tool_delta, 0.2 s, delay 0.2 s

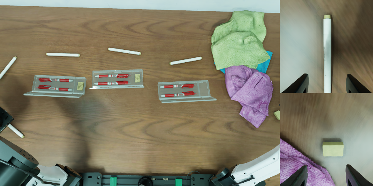R 576 866 229, -4 100 1, 40 2 -92, 44. L -479 864 168, -19 97 15, 61 0 79, 43. Camera 930, 2 95 32, 100 -2 0

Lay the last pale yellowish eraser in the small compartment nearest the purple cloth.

R502507507497501500510 L500500500500500500500
